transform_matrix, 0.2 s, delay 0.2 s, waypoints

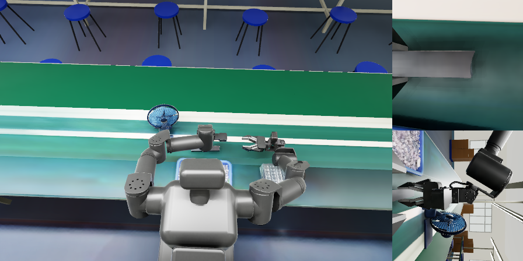R 418 -260 145, 5 100 0, 100 -5 0, 52. L 427 -30 30, 0 -1 -100, -100 -6 0, 33. Camera -159 9 1306, 49 2 -87, 4 -100 1
right matrix: 0.003 0.999 0.046 0.418 0.000 -0.046 0.999 -0.260 1.000 -0.003 0.000 0.145; gripper: 0.052
left matrix: 0.059 -0.998 0.000 0.427 -0.998 -0.059 -0.006 -0.030 0.006 0.001 -1.000 0.030; gripper: 0.033

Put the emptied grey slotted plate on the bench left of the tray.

right matrix: 0.001 0.999 0.033 0.418 0.002 -0.033 0.999 -0.261 1.000 -0.001 -0.002 0.145
left matrix: 0.056 -0.998 0.005 0.421 -0.998 -0.056 -0.002 -0.018 0.002 -0.005 -1.000 0.064; gripper: 0.000
